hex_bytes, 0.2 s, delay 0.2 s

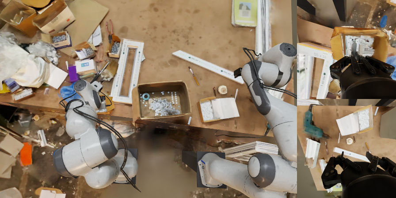R 554 974 332, 0 100 0, -99 0 12, 87. L -355 1208 230, 1 100 -7, -99 0 -15, 11. Camera 1285, 0 98 20, 100 0 0

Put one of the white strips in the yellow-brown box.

8008008008008008000008008008007FF7FA7F2B94
